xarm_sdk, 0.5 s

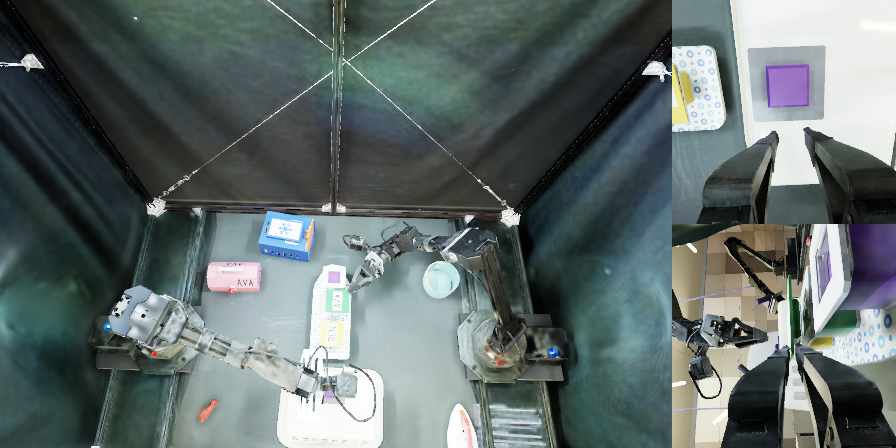R 128 -53 98, -70 72 0, -2 -1 -100, 2. L -137 29 151, -1 -24 -97, -100 2 1, 19. Camera -220 6 1255, 43 -1 -90, 2 -100 2
right.set_servo_cartesian([128.2, -53.3, 97.6, -89.8, 1.4, 44.2])
right.set_gripper_position(27)
left.set_servo_cartesian([-136.9, 29.0, 150.7, 179.6, -13.8, -91.3])
left.set_gripper_position(272)

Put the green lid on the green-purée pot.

right.set_servo_cartesian([125.0, -52.6, 92.1, -89.9, 1.3, 45.3])
right.set_gripper_position(0)
left.set_servo_cartesian([-136.9, 29.0, 150.6, 179.5, -13.9, -91.3])
left.set_gripper_position(254)
